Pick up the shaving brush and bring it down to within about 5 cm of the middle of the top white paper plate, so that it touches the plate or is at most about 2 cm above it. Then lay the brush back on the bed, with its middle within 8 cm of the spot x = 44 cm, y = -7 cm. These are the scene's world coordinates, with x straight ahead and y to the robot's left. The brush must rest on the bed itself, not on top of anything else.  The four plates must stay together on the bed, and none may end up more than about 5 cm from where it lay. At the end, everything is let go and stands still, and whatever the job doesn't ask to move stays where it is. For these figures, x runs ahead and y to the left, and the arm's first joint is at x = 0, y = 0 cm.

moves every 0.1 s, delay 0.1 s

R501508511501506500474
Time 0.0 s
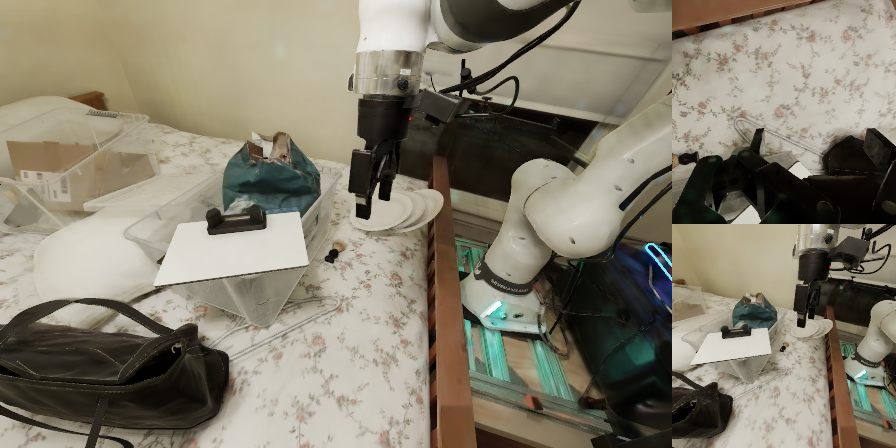C540 R523566339505597475449481416088e639490353

R501515521501511501474
R502523533502517501479
R503528542503521502489
R504525539503519502500
R506525540504520503500
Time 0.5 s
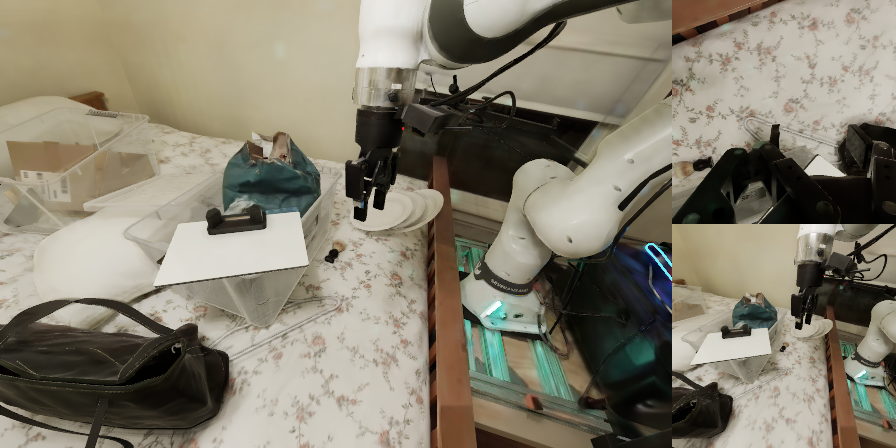C540 R522572346502597475437482424063e640490352

R506525540504521503500
R506523537504519503500
R506525538504520503500
R506526540504521503500
R506523537504519502500
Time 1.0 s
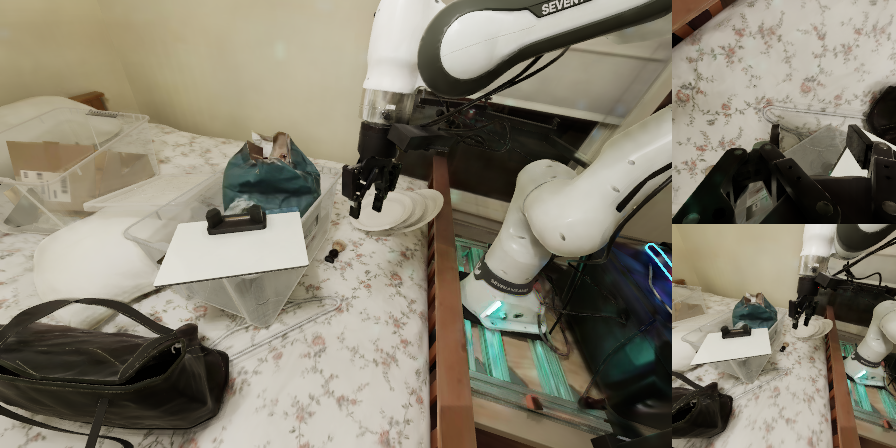C540 R523582358495597477422482440063e641491350

R506525538504519502500
R505527540505520502500
R504524536505519502500
R505527538504520502500
R504529539504520502500
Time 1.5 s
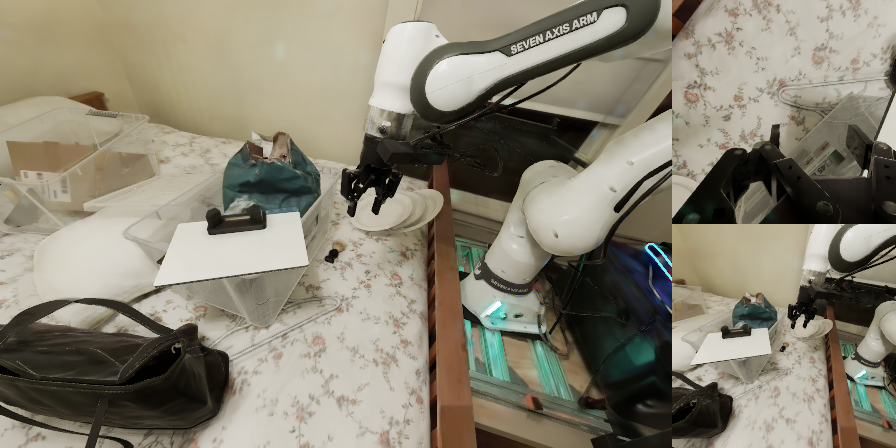C540 R524592371489598482410482459063e641491348

R503527535504518501500
R502530536504519501500
R501532537504521501500
R501529533504519500500
R501532533503519500500
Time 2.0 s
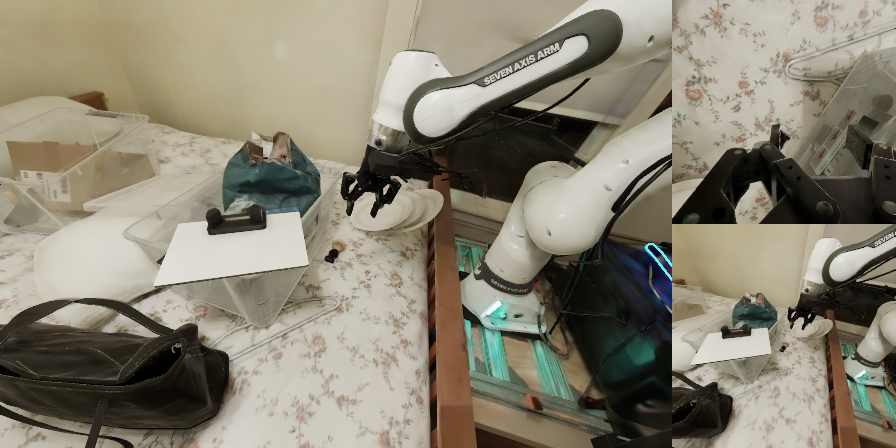C540 R525602383483598488404481481063e637490348

R500534534503520500500
R500531531503518501500
R499534532503519500500
R498536532503520501500
R498533528503519501500
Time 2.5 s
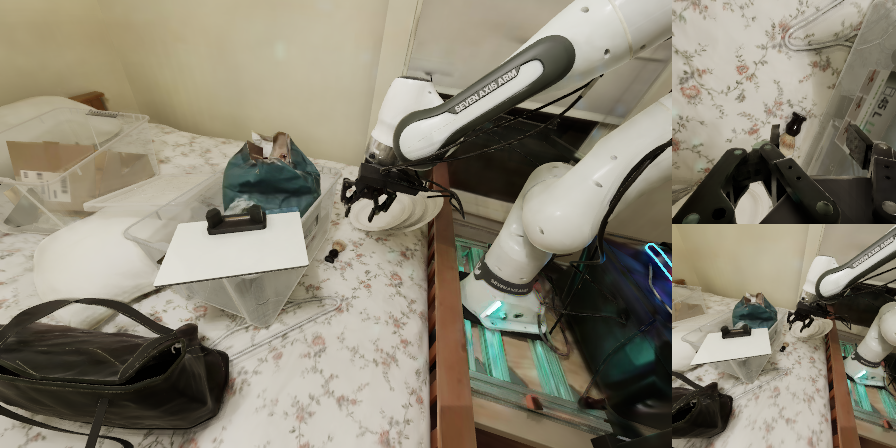C540 R525613393481598495402481503063e627488351

R498536528503519500500
R497539527502520500500
R497535525502518500500
R496538524502518501500
R495537521502518501500
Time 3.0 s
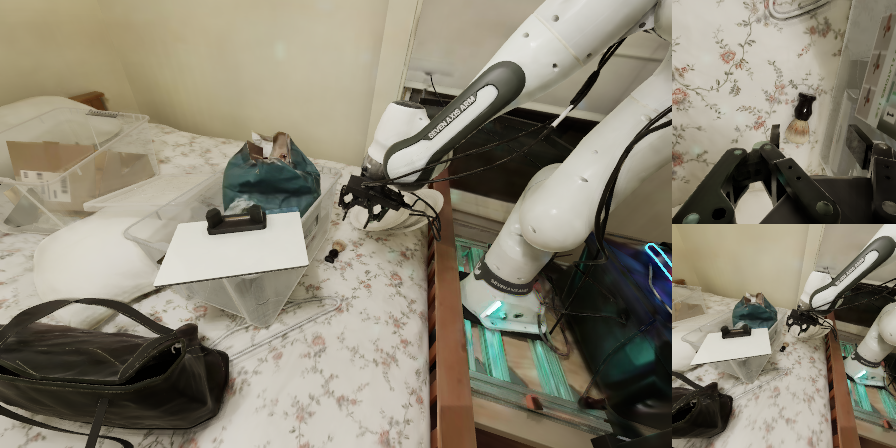C540 R524627403479598503406479527063e612487359

R494535519502517501500
R495529514502513500500
R494525511501509501500
R493520509500506501500
R492516508500505501500
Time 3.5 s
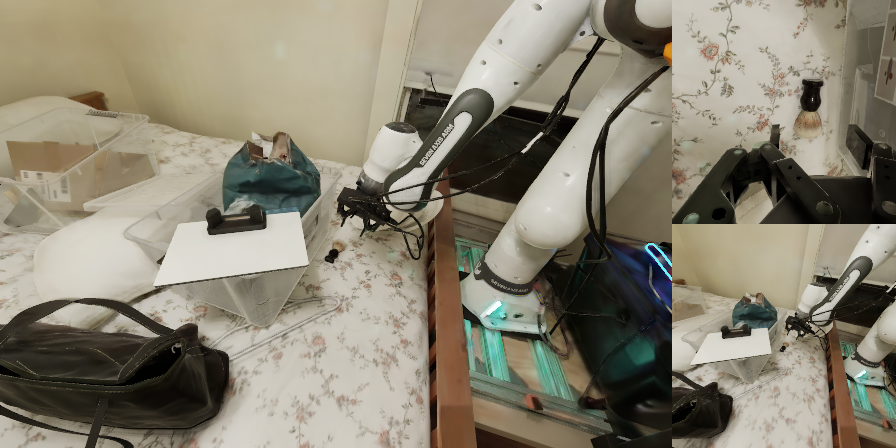C540 R524637407480598509411479539063e602488367

R492514508500503501500
R493512508500503501500
R494511508500503501500
R494510508500503501500
R494510506
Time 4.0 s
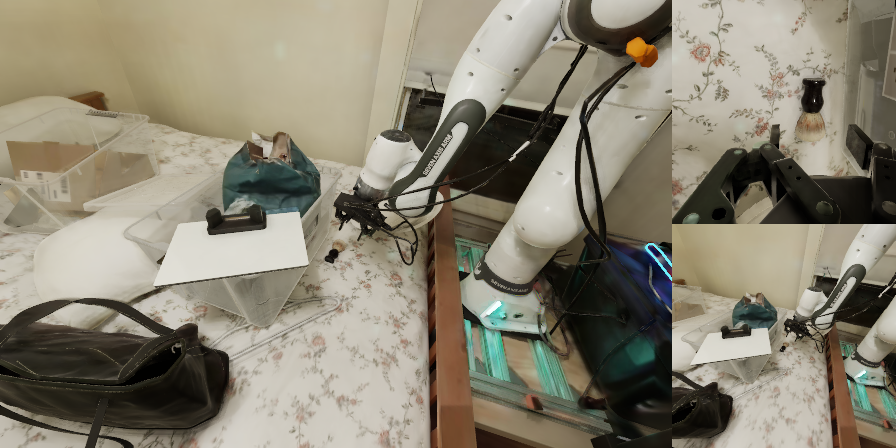C540 R523642409481598509412479543063e597490374

R493508504
R494505503
R494502503
R495500503
R496500503
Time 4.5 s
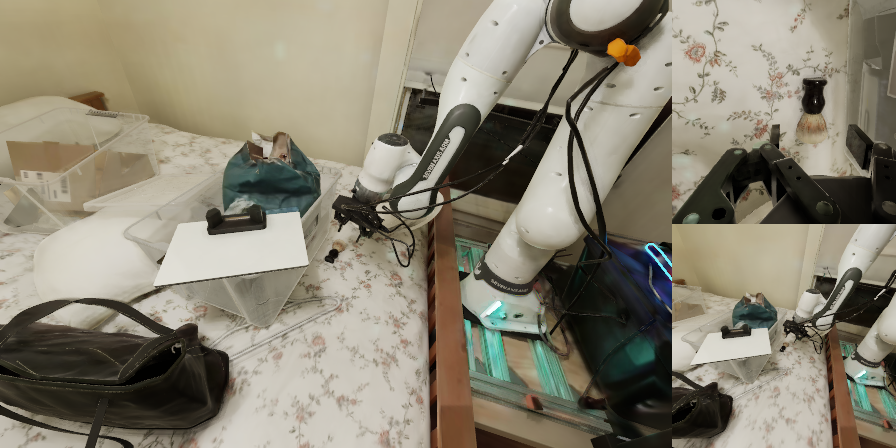C540 R523644409481598509412479543063e595492377

R496500503
R497500502
R498500501
hold
hold
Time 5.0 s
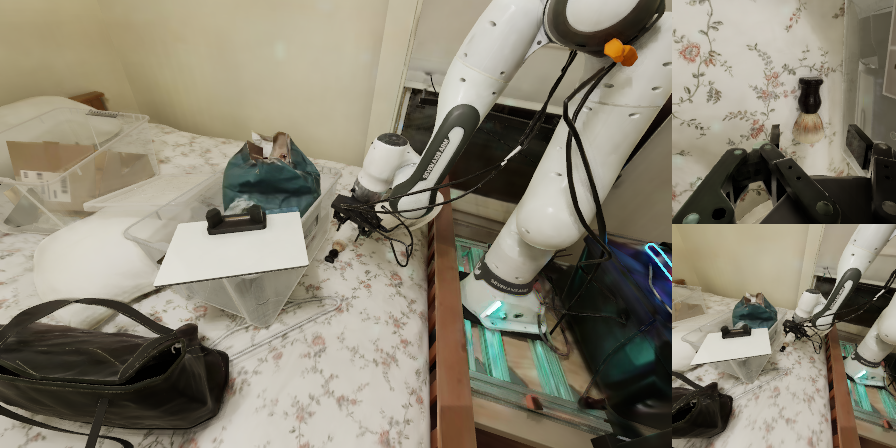C540 R522644410480598510413478544063e594492377

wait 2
R496514501
R491528503
R487542503
R488538503
R486542504499500498500
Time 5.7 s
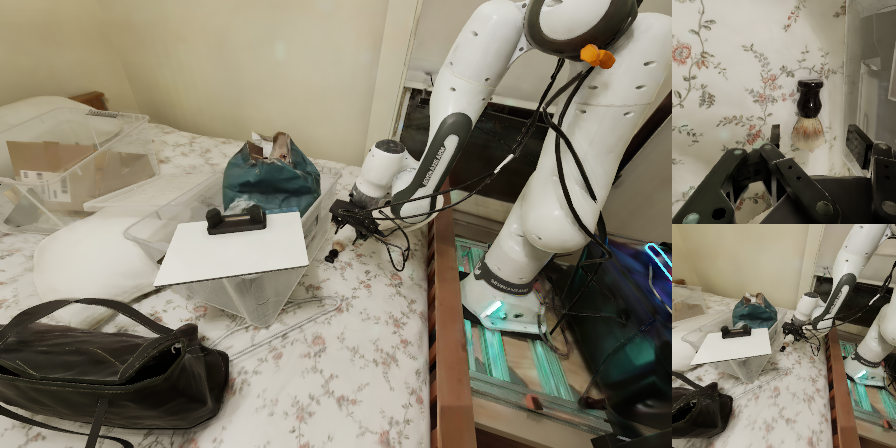C540 R520651410480597510413477544063e586496380

R486540505
R486538506
R487536506
R490526504
R491522504
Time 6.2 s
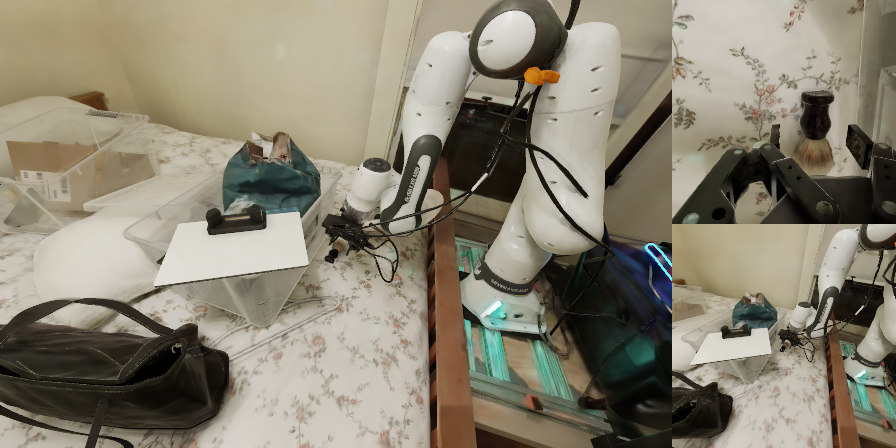C540 R516663411481598509412479543063e573504384

R492517504
R493515503
R494513503
R495512502
R496511502
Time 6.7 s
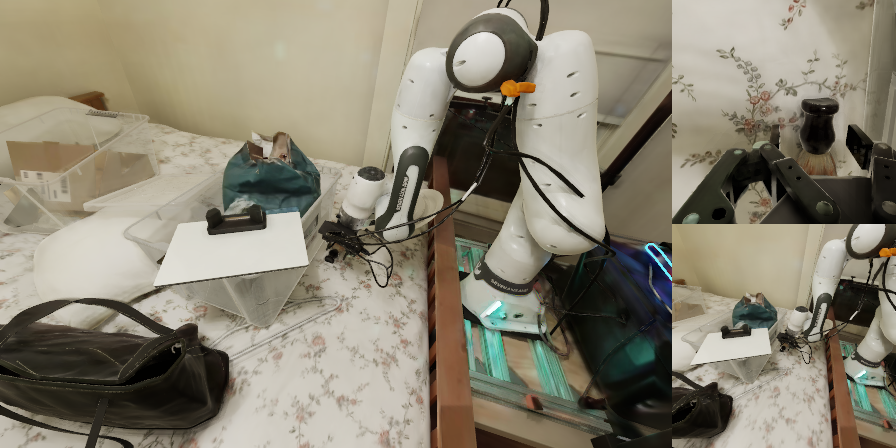C540 R514669412481598509412479543063e566510386

R496510502
R496510502
R496507502
R497504502
R498502502
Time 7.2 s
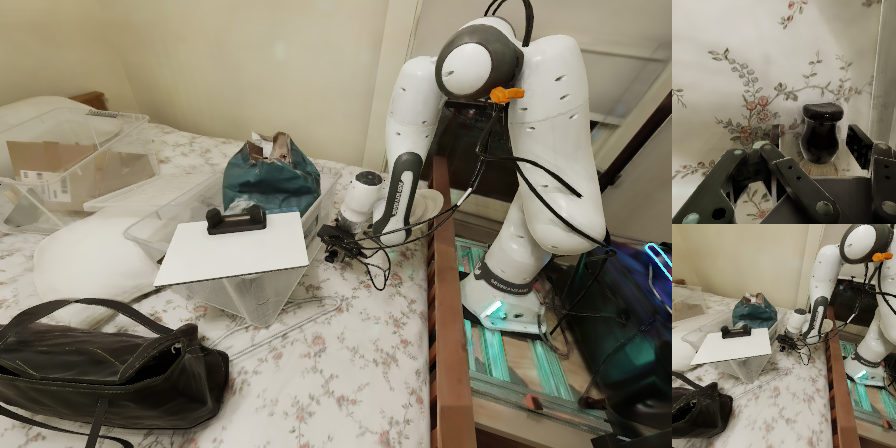C540 R513673412481598509412479543063e564513386

R498500501
hold
hold
hold
hold
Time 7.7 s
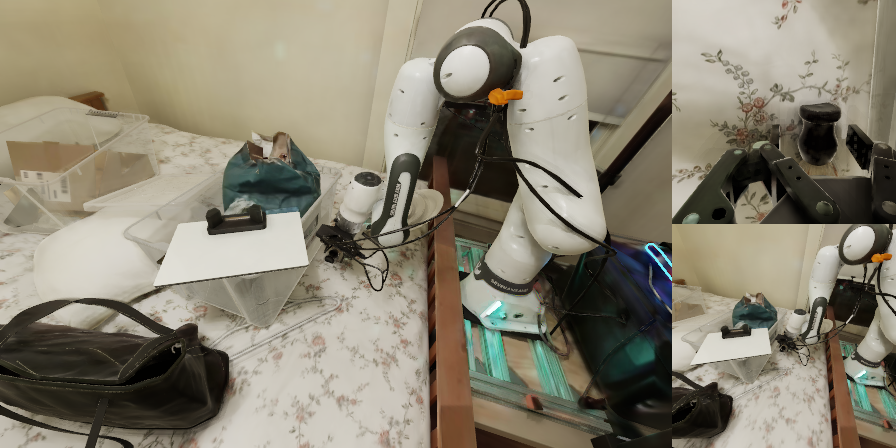C540 R513673413481598509413479545063e563513386

hold
hold
hold
hold
hold
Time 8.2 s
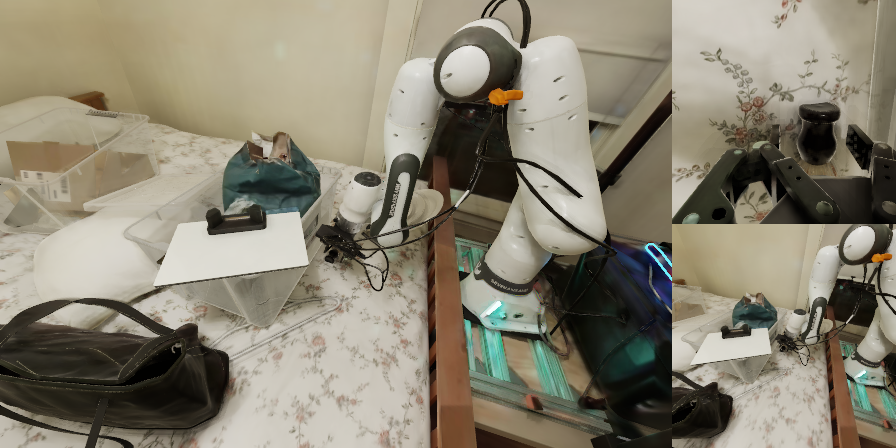C540 R513673413481598510413479544063e563513386

R501500499499499500460
R501500500499499500460
R501500500499500500460
R502500501500500500460
R502500501500500499462
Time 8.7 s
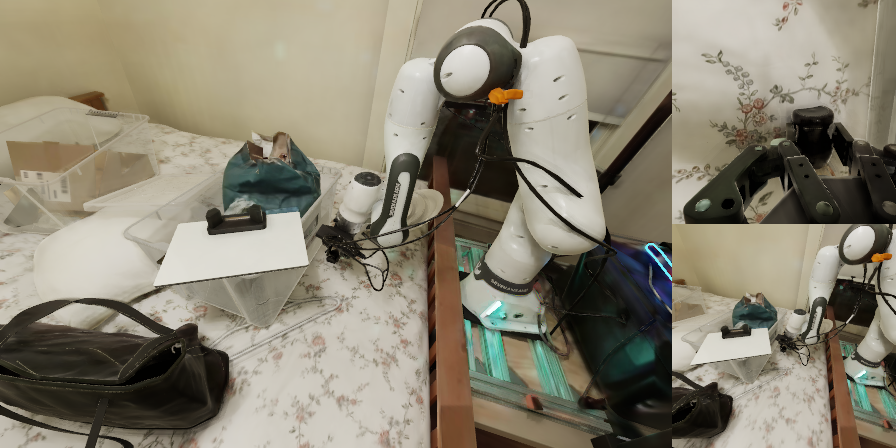C540 R513673412481598509412479543038e563513387

R502500501500500499463
R502500501500500499463
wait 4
R504490500
R506479499
R513461504
R519443508
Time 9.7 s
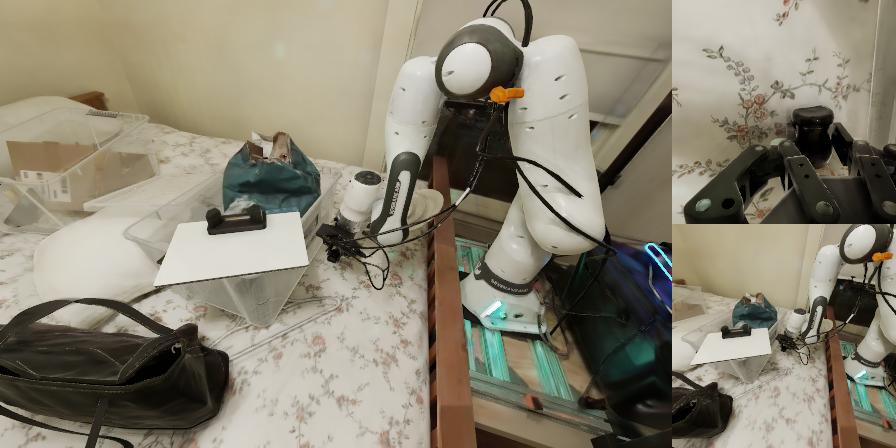C540 R513672413482598509412480544038e566511387

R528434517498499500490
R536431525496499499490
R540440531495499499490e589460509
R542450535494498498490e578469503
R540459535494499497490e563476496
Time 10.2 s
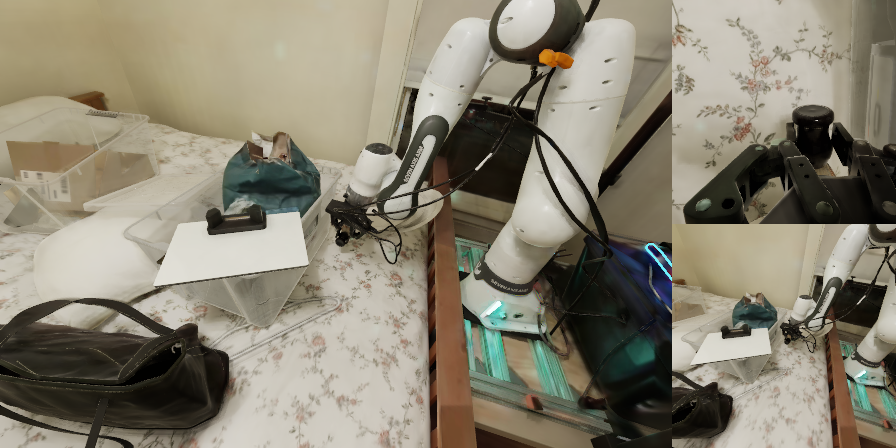C540 R520655420482598505412482544037e587499391

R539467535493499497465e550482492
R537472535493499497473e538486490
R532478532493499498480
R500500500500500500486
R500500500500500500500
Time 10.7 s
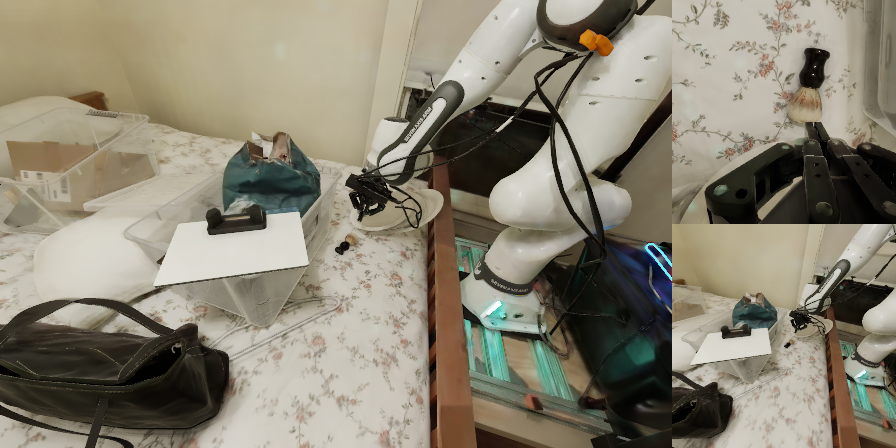C540 R535645434486599497411489545002e603494391

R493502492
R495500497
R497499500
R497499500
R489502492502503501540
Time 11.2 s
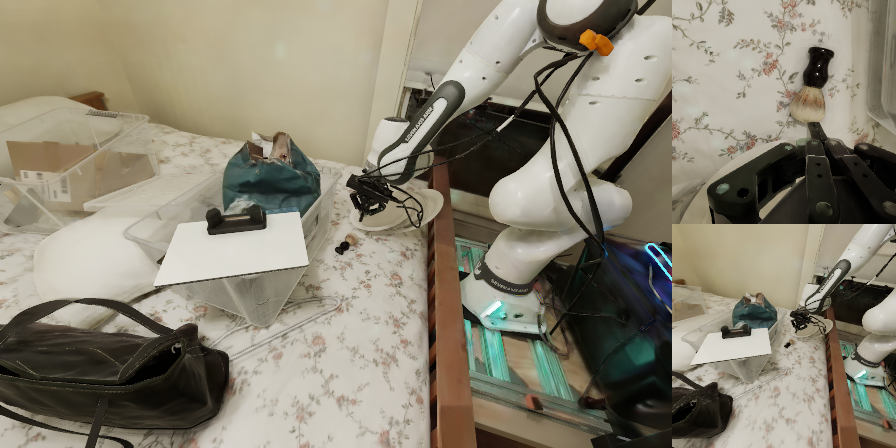C540 R535645432487599496410490543000e603494391

R481504483503505501540
R473513476505506501540
R468521471506507502540
R473521476505507502539
R476530482504507503529
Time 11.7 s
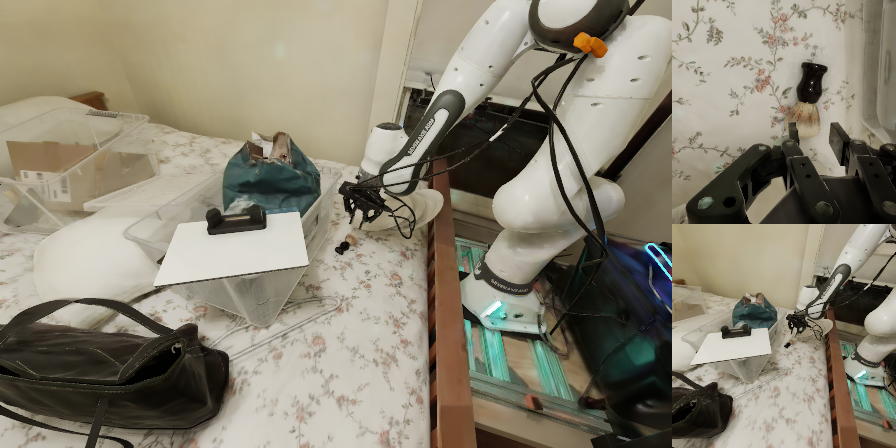C540 R530648427488599501412489547039e598495391

R479536489504508503519
R482533495504507502509
R483535498503505502500
R483533502502503502500
R485531504502503502500
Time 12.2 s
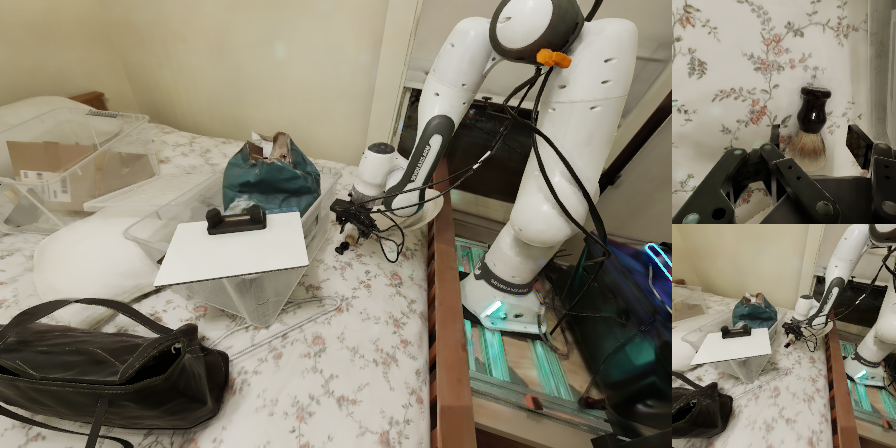C540 R525658422487599507416486552063e585500392

R486528505501502502500
R488522504
R488518504
R490515504
R490514503
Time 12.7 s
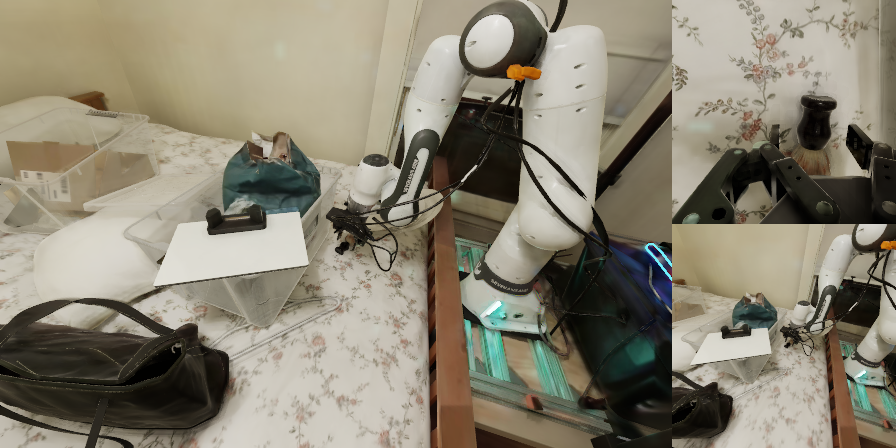C540 R524666422487599507416486553063e577506394

R490513502
R490513502
R490513502
R491511502
R492508502
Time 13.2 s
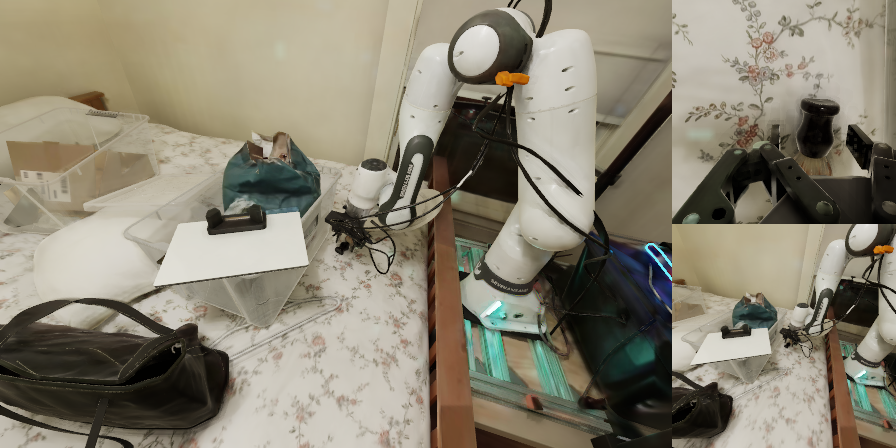C540 R523670423487599507416486553063e573509395

R492506501
R493504501
R493503501
R493502501
R494502500
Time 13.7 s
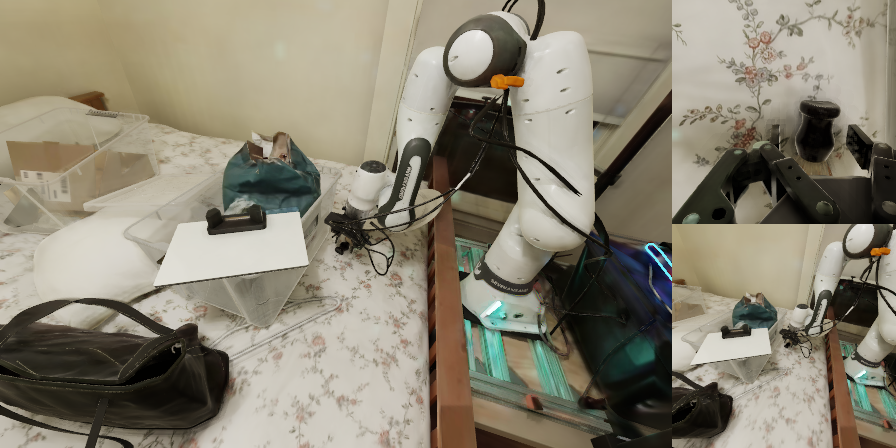C540 R522671423487599507416485553063e572510396

R496502500
R498501500
hold
hold
hold
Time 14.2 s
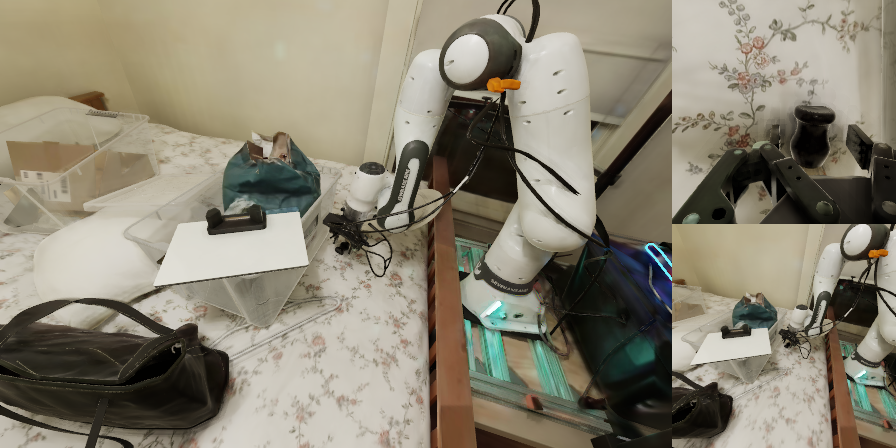C540 R521672423486599508417484553063e570511395

hold
hold
R500499500500500500460
R500499500500500500460
R500499500500500500460
R500499500500500500460
